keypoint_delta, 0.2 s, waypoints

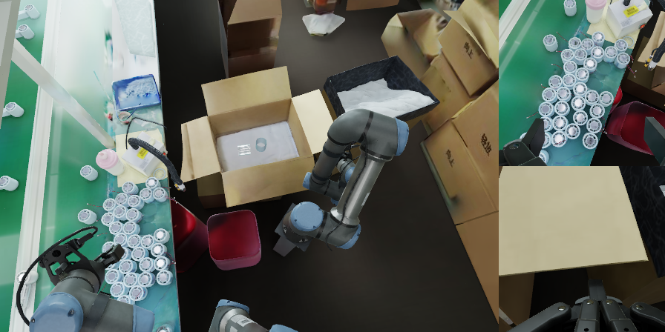R 441 1390 654, -3 69 73, 97 -15 18, 0. L -395 810 73, -27 87 41, 83 0 56, 87. Camera 1359, 0 92 38, 100 0 0

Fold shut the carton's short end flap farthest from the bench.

R500550510504499501496501499 L500500500501499500500499500
